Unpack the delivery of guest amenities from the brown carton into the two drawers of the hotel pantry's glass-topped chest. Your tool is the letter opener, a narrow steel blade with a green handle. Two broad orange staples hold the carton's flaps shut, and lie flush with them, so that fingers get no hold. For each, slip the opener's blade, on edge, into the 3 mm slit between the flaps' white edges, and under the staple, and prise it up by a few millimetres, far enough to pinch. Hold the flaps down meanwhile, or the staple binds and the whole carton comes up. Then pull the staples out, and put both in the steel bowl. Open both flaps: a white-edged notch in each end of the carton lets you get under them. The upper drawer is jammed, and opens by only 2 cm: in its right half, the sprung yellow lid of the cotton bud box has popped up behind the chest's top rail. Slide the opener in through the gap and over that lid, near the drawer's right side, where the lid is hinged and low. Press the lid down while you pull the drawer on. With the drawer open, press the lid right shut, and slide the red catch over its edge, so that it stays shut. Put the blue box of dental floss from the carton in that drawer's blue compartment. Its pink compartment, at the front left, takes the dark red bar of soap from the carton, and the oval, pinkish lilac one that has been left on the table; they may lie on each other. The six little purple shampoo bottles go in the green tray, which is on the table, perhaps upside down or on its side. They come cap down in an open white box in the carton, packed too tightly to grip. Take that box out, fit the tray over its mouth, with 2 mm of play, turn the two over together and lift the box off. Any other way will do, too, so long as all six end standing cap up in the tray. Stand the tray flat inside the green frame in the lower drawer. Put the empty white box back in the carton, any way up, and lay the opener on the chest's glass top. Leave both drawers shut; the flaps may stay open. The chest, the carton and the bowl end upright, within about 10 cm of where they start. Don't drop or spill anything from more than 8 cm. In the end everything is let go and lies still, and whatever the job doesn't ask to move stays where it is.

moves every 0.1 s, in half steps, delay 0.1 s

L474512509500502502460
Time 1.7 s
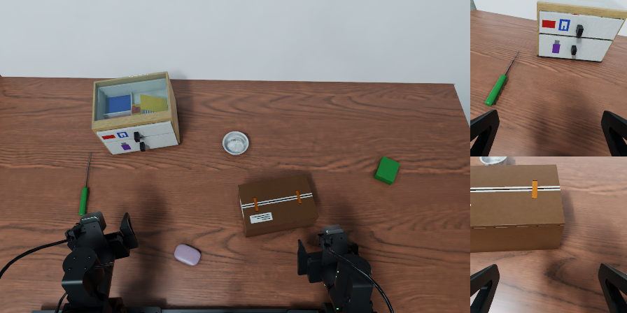C563 R549694293491559580599497513092 L422685303484540590598493521091

L449522521500504504460
L451534523496512506474
L467546524492526506492
L469544528496532506500
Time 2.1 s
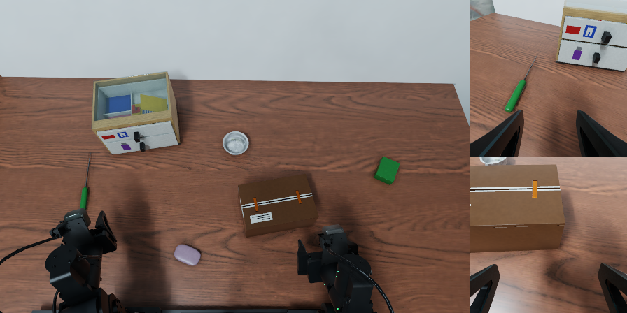C563 R549694293491559580599497513092 L411687306476537589596494529046

L481538521494530504500
L483546519492530502500
L471534526498528506500
L477532519498522504500
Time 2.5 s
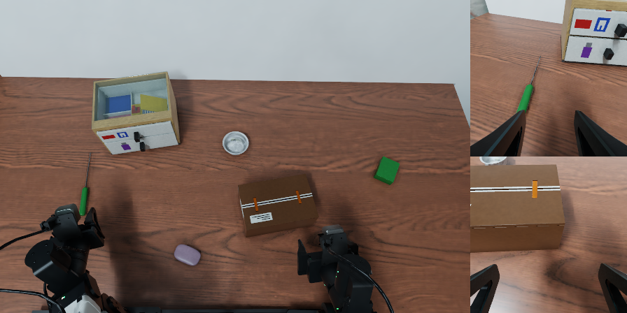C563 R549694293491559580599497513092 L402692310481538590598496522044

L473526521498520506500
L458502532507518514500
L450506533507516512500
L460502530507516512500
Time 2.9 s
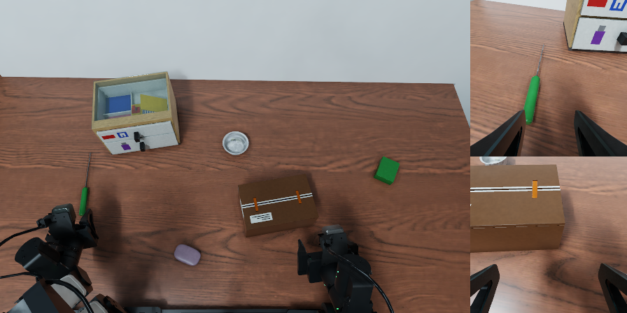C563 R549694293491559580599497513092 L396701313486542590598495517044

L473504527507514510500
L479502527507512510500
L483504523504510508500
L483504521504508508500
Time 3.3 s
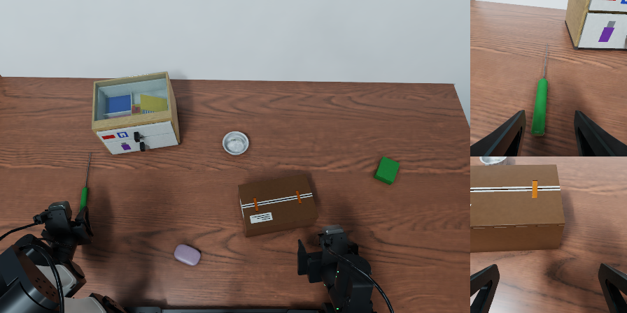C563 R549694293491559580599497513092 L392704315489541590599496513044

L483500521507506510500
L485500519506506508500
L485502519504506508500
L487502519504506508500
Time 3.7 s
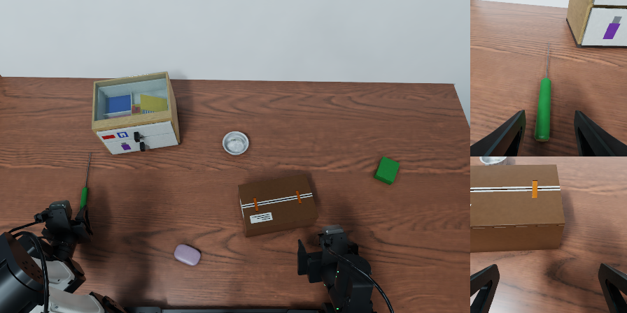C563 R549694293491559580599497513092 L390707317490541591599497512044

L487498519504506508500
L491494517504506508500
L493490514504506508500
L493488512504506508500
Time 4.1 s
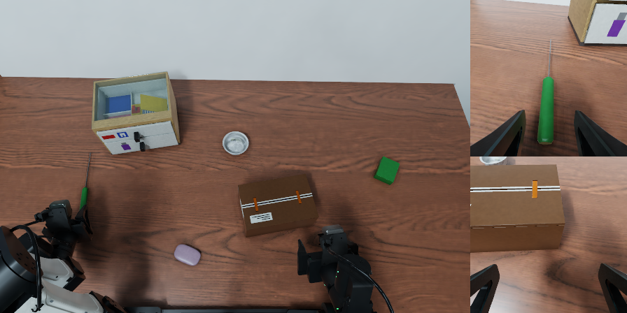C563 R549694293491559580599497513092 L390708318490541591599497512044

L493488512504506508500
L493488512504506508500
L497492510504506506500
L500498506
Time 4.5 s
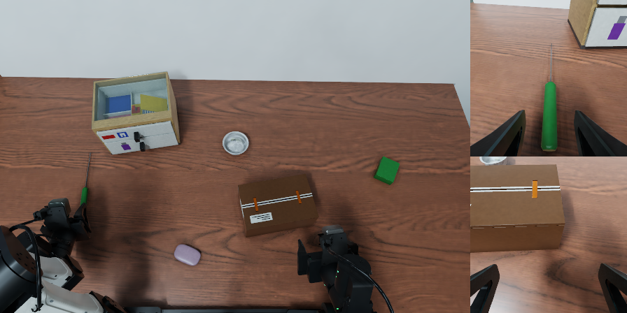C563 R549694293491559580599497513092 L389707319490540591599499511044

hold
hold
hold
hold
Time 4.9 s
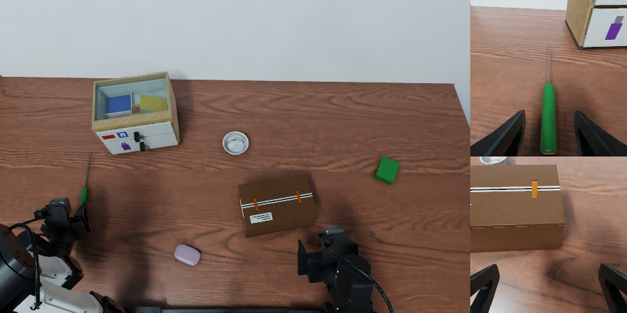C563 R549694293491559580599497513092 L389707320491539592600500509044

hold
hold
hold
L500506508
L503512518
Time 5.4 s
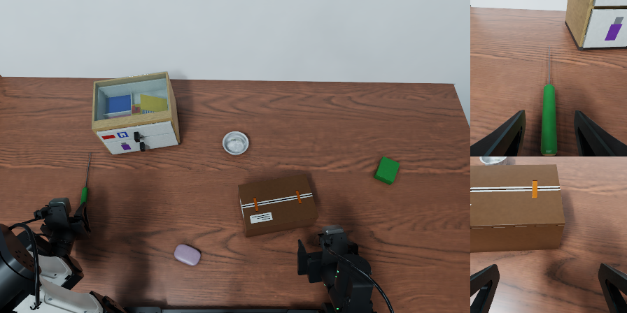C563 R549694293491559580599497513092 L389707320491538592600500509044

L501526520
L499534520496496496500
L497530510496494494500
L494526508496492496500
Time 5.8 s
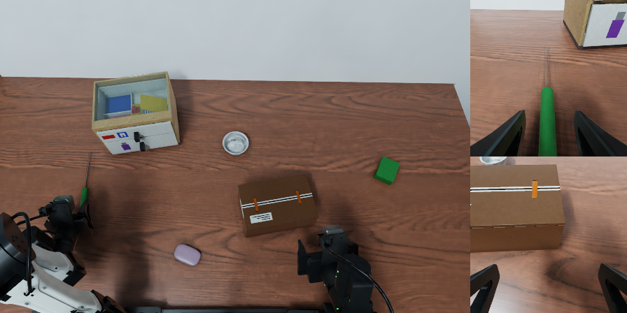C563 R549694293491559580599497513092 L389709323493537593600502507044

L492524508498492496500
L494526508496494494500
L494522506496494494500
L494516506498494496500
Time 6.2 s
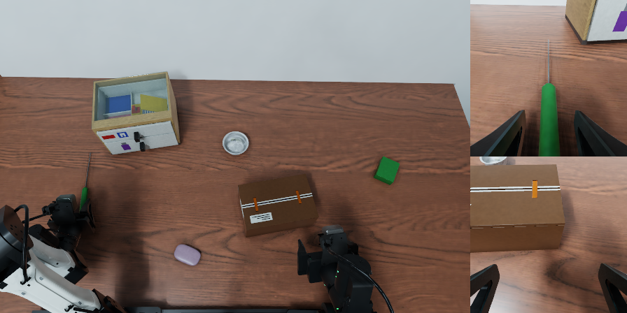C563 R549694293491559580599497513092 L388713325492538592600501508044

L494518506498494496500
L496522504498494496500
L496518504498494496500
L498514502496496496500
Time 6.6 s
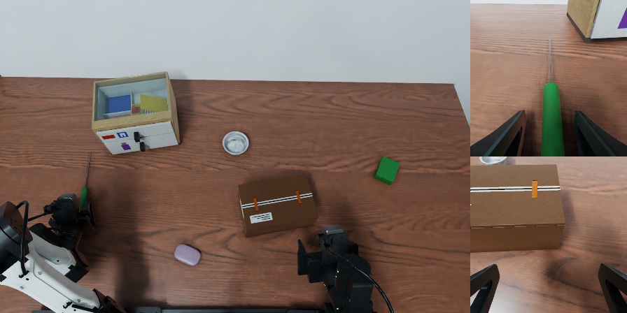C563 R549694293491559580599497513092 L388715326492537592600502508044

L498508500498496496500
L498506498498496496500
L500508498496496496500
L500506498498496496500
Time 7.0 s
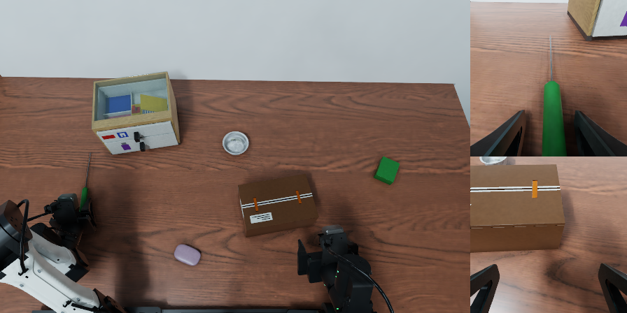C563 R549694293491559580599497513092 L387716326492537592600502508044

L500506498498496496500
L500506498498496496500
L500504498
L500504498
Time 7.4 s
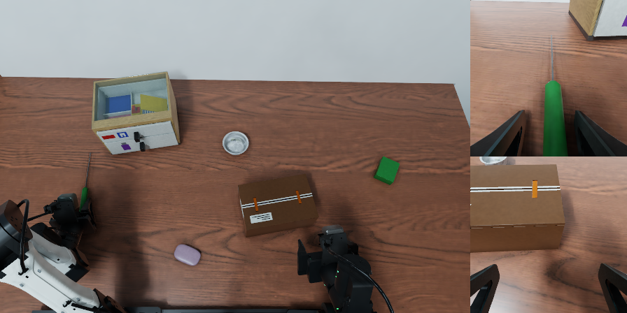C563 R549694293491559580599497513092 L387716326491538592600501509044

L502504498
L502504498
L502504498
L502504496
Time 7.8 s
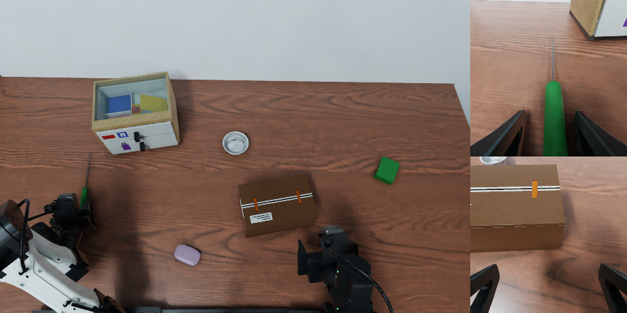C563 R549694293491559580599497513092 L387716326491538592600501510044

L502504496
R500500500500500500460 L502504496498500498460
R500500500500500500460 L502504496498500498460
R500500500500500500473 L502502498498500498479
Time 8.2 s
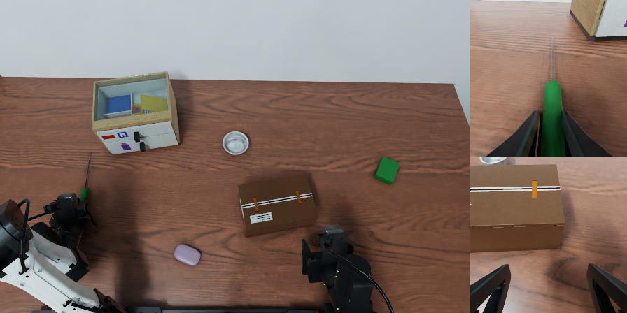C563 R549694293491559580599497513062 L387716326490538592599501510018

R500500500500500500491 L502502498498500498485
L502502498498500498485
L502502498498500500485
hold
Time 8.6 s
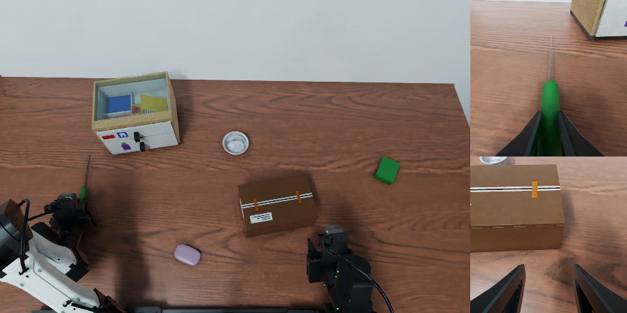C563 R549694293491559580599497513044 L387716326490538592599501510015

hold
R482472507500490502500 L502476498
R465444516502480502500 L502452498
R443438527506466504500 L506430496500502502490
R426436538512456507500 L506414496504506508490
R416458537508448508500 L513402489505514514490
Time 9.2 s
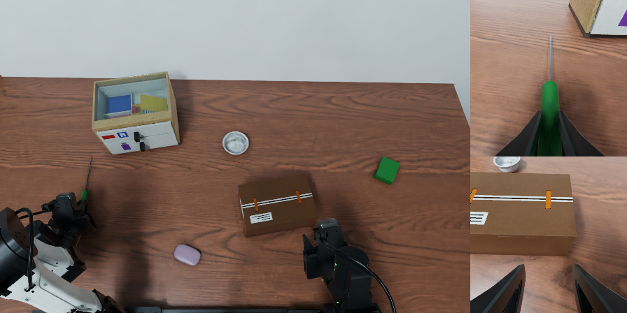C563 R545690295485560579598497520044 L389715324493545589599495511015

R410468533506444508500 L525404479503522516490
R408468531509444510500 L537404474501532518490
R409466529509444510500 L541406474503536520490
R431466520508456508500 L524414495511534523490
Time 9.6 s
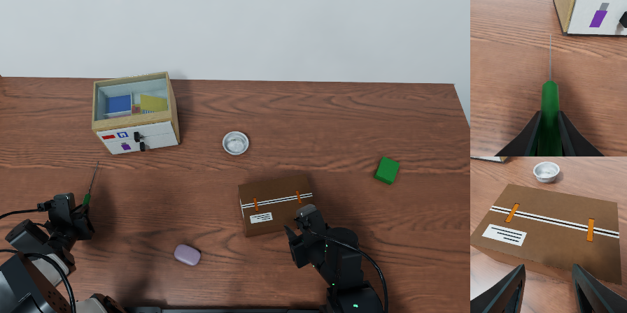C563 R532689302462557573589500546044 L397705316503555583599489504015

R429464522508454508500 L523408511517540527490
R420458530513450509500 L539416510513546523490
R433462524511460509500 L529424514517540523490
R431466522511458509500 L531424524521544525490
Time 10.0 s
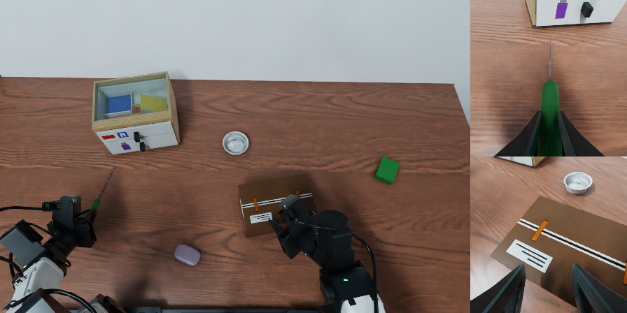C563 R524688306448556565578501562044 L404700312514560579599489491015

R423464526511454511500 L550434527519550521490
R410458537513446511500 L564436531519558519490
R408464535511442511500 L566436536523560519490
R406462533513440511500 L566440540525560517490
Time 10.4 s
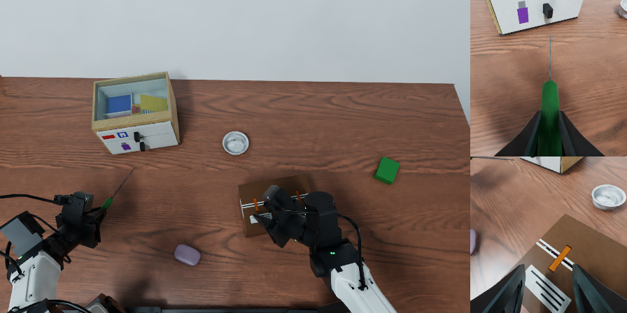C563 R512688311433555550562504579044 L414695312531561573594492467015

R404456535517440515500 L570448540523560515490
R404458533517438515500 L572454538521560511490
R406462533515438515500 L570454540523558509490
R408462531515438515500 L570454540522558507490
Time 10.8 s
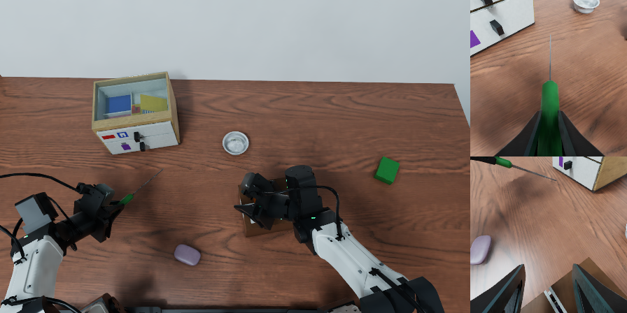C563 R499687317419551530537505593044 L427692314549562561580494441015

R407464529515440515500 L572456540522558507490
R409464529515440517500 L574456540522558505490
R409464529515440517500 L574458540522556503490
R437468519515456517500 L548462535524540501490
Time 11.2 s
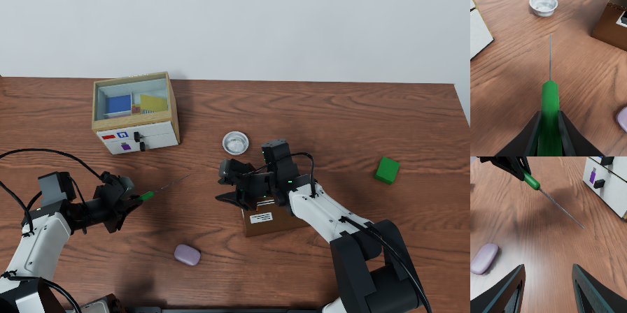C563 R486686323413548506510506599044 L439690317564563544560495420015

R443468517517458517500 L544464534524536501490
R447470515513462515500 L544464532520534499490
R441472521513462515500 L548464533520536497490
R455476514513470515500 L534466532520526497490
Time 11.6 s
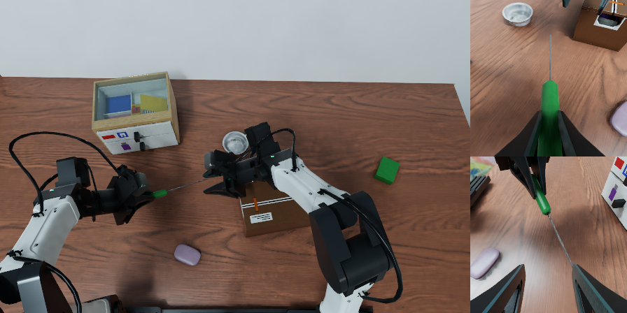C563 R479685326411546492492504600044 L446689318569564534546497411015

R470478510511480515500 L530468530520524497490
R482480505509488512500 L530468528518522495490
R486482501505492510500 L530470530518522495490
R488484501502494508500 L528470529518520495490
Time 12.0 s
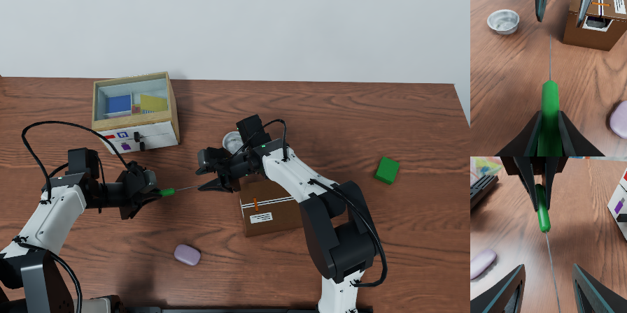C563 R475684328411544484482499598044 L450688319572564526536498407015

R488484501500494508500 L526470529518518495490
R488484503500494508500 L526470529518518493490
R490488501500496506500 L524470529516518493490
R494494500 L521472527516516493490
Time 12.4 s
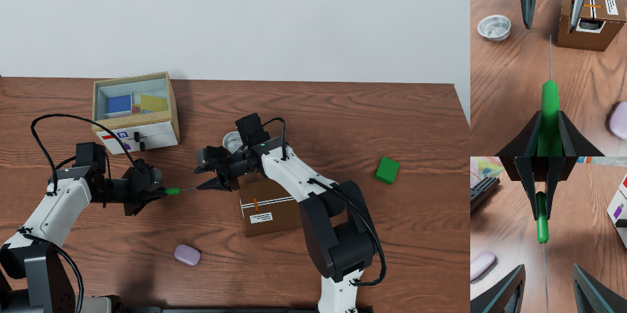C563 R474683328411542483480498598044 L454688320574565521529498404015

L517472527518512493490
L513472525518508493490
L509474524516506493490
L509474524516506491490
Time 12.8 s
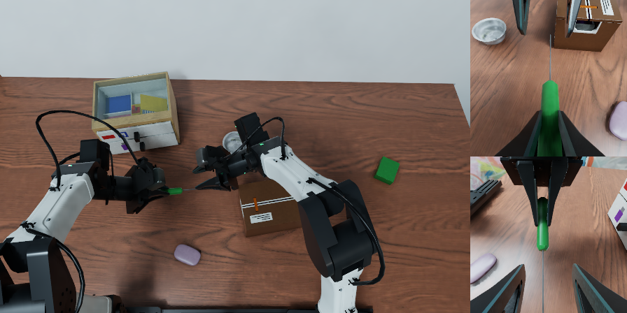C563 R473682328410541482479498598044 L455687320574565517524498403015

L509474524516506491490
L509474524516506493490
L507478518512504493490
L505486512508504496490
L502492508
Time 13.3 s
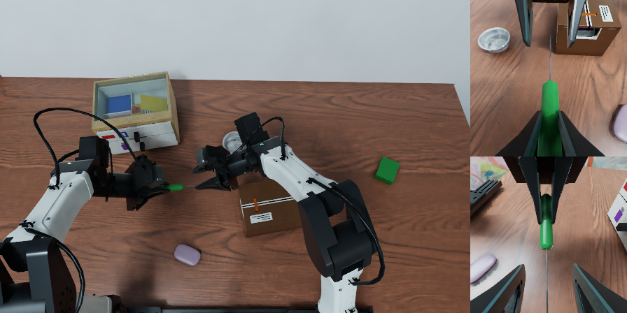C563 R473682328410541482479497598044 L456685322576563519523501403015

L502496506
hold
hold
hold
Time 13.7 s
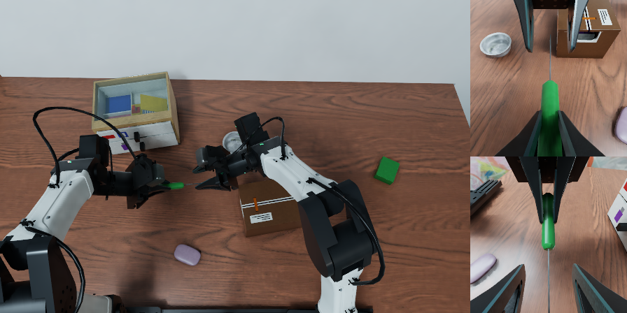C563 R473682328410541482479498598044 L457684323577561519522503402015

hold
R482506495
R468508492
R467514486494502498500
R475524483490504495500
R483530485488504493500
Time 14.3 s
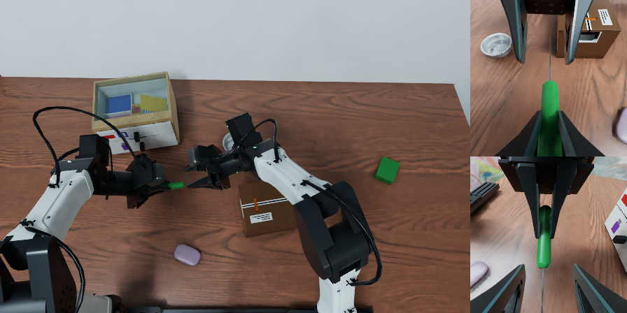C563 R467680328409538483478492597044 L457684323577561519521503402015

R487536483488504493500
R491534484490504493500
R495534484490504493500
R495532486490504493500
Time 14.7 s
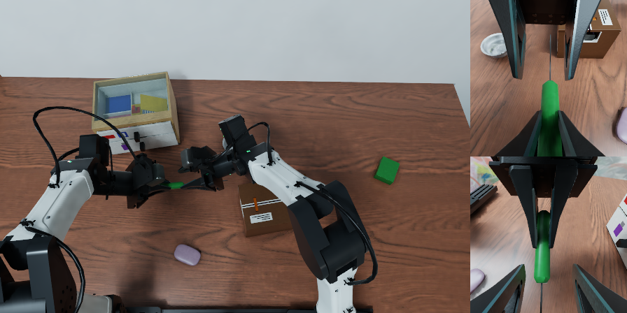C563 R464681327409538483479493598044 L457684323577561519521503402015

R495534484492502492500
R493536484492502492500
R497532486492502492500
R503530488492502492500
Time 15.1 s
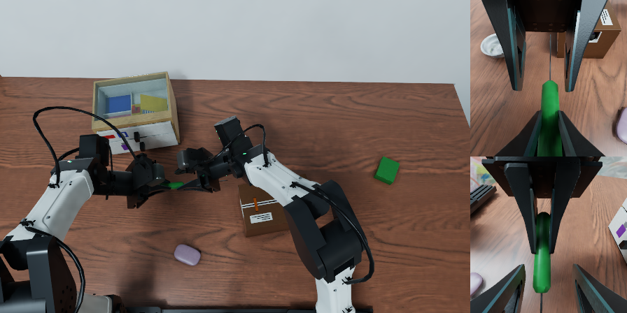C563 R461682327409538483479495598044 L457684323577561519521503402015

R507526490494502494500
R507524490494502494500
R507522490494502494500
R507522490494502494500
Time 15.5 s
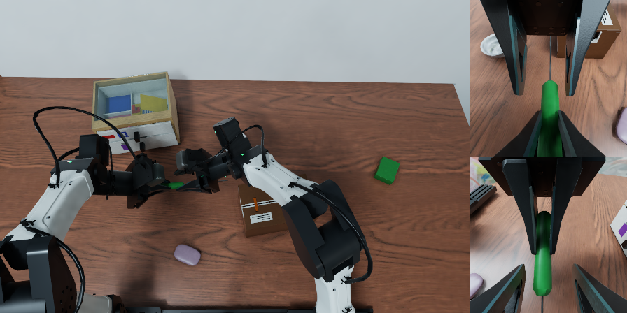C563 R461683326410539482479496598044 L457684323577561519521503402015

R508520492496502494500
R504512494
R502506498
hold
